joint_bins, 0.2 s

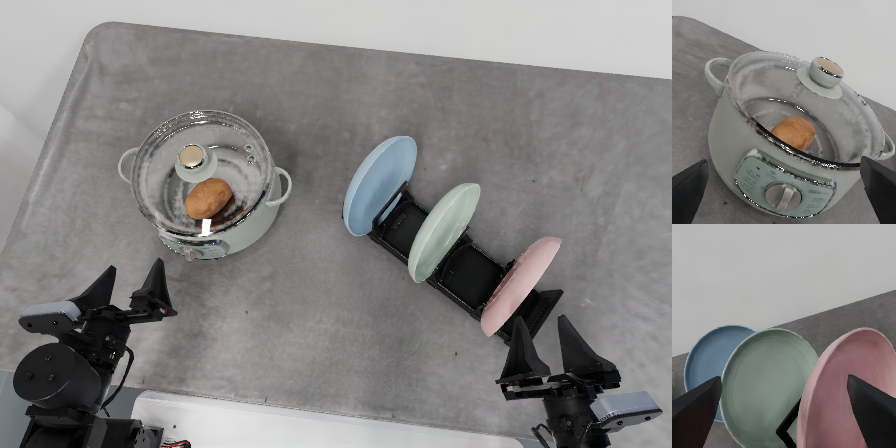R joints 0 13 20 -12 -14 22, 238 -263 245, 96 23 -13, 16 -90 -40, 74. L joints 4 21 18 -11 3 -24, 255 303 193, 95 1 -31, 13 -91 39, 88. Camera 153 -2 821, 31 3 -95, 12 -99 0

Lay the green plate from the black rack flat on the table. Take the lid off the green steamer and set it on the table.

133 168 163 103 120 139 192 122 185 171 113 127 145 237
